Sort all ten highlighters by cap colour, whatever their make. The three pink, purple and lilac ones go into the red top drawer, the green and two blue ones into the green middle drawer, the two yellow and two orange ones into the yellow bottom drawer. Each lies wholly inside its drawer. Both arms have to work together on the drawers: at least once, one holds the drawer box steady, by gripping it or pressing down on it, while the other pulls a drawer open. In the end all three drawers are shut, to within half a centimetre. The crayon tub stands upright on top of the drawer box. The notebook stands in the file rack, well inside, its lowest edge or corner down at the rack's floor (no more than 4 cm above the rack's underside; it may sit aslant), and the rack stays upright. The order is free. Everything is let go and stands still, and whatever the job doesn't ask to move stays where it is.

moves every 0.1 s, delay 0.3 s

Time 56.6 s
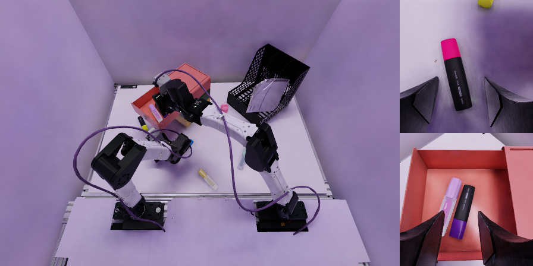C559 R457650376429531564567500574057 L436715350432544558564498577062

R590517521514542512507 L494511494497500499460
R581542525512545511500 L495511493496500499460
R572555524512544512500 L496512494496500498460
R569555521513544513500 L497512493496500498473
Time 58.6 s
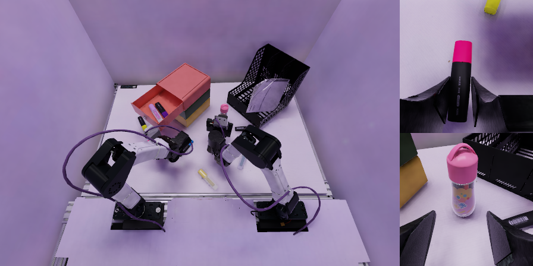C559 R523698385526498596596502474072 L437704346431546556564502577027

R499504500 L498498501
R499502500 L497499500
L498499500
L498500500
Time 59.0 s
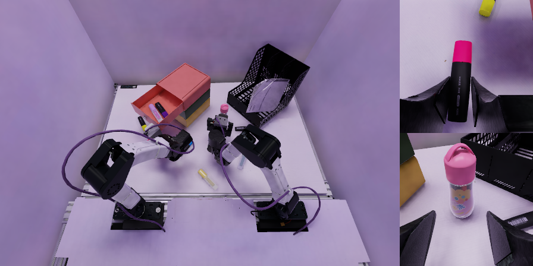C559 R523700385527499596596501473072 L439701347432546557564499577027

hold
hold
hold
hold
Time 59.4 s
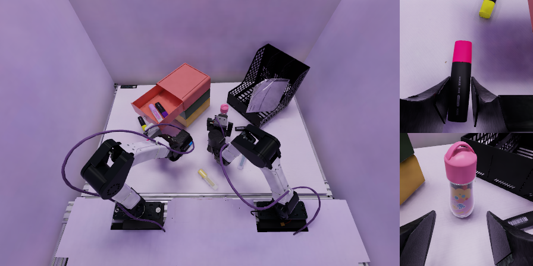C559 R523700385527499596596500473072 L438701347431545557564499577027

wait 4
R503501512 L501486495498503496490
R507503524 L503470489496506493490
R510504534 L504445484497508488490
R511508537 L506428480496510484490
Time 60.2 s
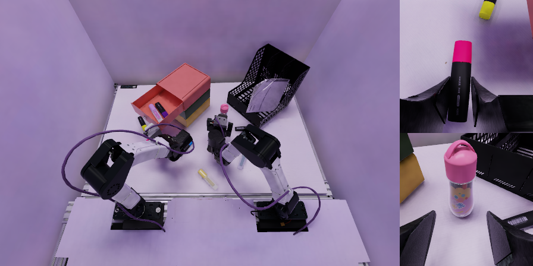C559 R523700385527499596596500473072 L438701347431545557564499577027

R508509532498497498500 L508420479495511483490
R502507528498496499500 L508418478494512483490
R498506517498496499500 L507423477491514486490
R496506509499496499500 L508427477489516487490
